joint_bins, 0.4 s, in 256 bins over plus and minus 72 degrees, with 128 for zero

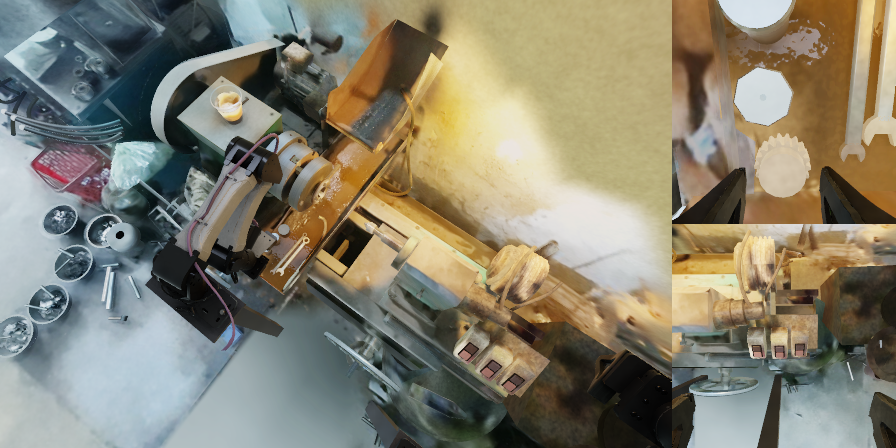R joints -14 75 92 -79 -6 -12, 276 -357 312, 47 0 -88, -1 -100 0, 90. L joints 8 177 23 79 2 8, 149 327 -237, 26 0 -97, 0 -100 0, 37. Camera 72 -23 819, 28 21 -94, 60 -80 0

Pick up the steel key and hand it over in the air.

128 128 128 128 128 128 255 126 61 106 70 127 126 104
